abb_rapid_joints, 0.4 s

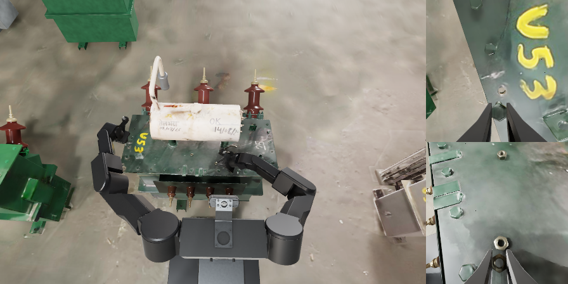R joints -44 29 69 -82 -53 23 34, 434 -5 18, 18 72 -67, 95 -31 -9, 14. L joints 57 -44 -38 31 50 -39 -70, 538 527 64, 18 -6 -98, -28 -96 0, 15. Camera -93 44 1251, 47 -1 -88, 2 -100 2
T_ROB_R: MoveAbsJ [-43.8,29.2,69.3,-82.2,-53.0,23.2,33.9], vmax, fine, tool0;
T_ROB_R: g_MoveTo 14.0;
T_ROB_L: MoveAbsJ [56.8,-44.3,-37.5,30.7,49.7,-38.9,-70.5], vmax, fine, tool0;
T_ROB_L: g_MoveTo 14.8;

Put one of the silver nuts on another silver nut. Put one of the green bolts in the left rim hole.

T_ROB_R: MoveAbsJ [-44.0,29.3,69.2,-82.1,-53.1,23.4,33.9], vmax, fine, tool0;
T_ROB_R: g_MoveTo 0.0;
T_ROB_L: MoveAbsJ [56.6,-43.3,-38.1,29.7,48.9,-39.4,-69.3], vmax, fine, tool0;
T_ROB_L: g_MoveTo 0.0;
